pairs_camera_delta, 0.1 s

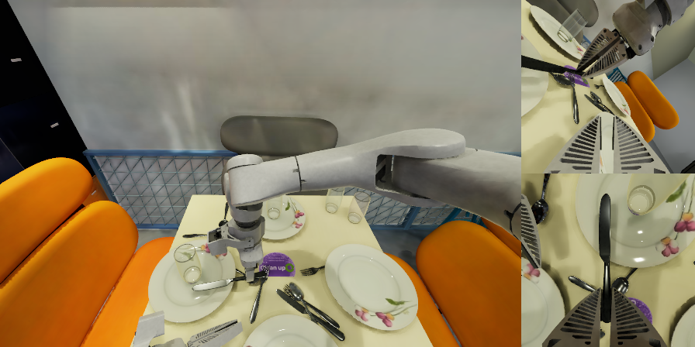R -35 302 625, 0 82 57, -19 -56 80, 14. L -64 375 512, 86 -9 50, 44 -37 -82, 20. Base. Camera 692, 0 -81 -58

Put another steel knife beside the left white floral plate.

R: position x=-33 y=+22 z=-21 rotation rx=-0.4 ry=+2.1 rz=+1.6 grip=-4 | L: position x=-10 y=+30 z=-30 rotation rx=-3.6 ry=-0.8 rz=-3.0 grip=-1 | base forward=+0 left=+0 turn_left=+0.0
